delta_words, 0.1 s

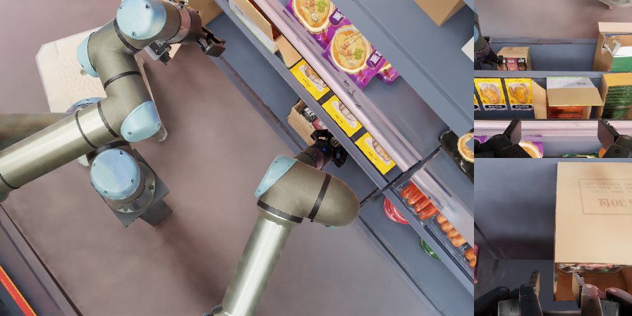R 333 1850 445, 60 62 51, -65 0 76, 42. L -63 1230 549, 36 88 32, -65 -2 76, 88. Camera 1655, 0 98 20, 100 0 0

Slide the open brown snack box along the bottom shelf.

R right 9 down 11 away 8 tipaway 0 open 1
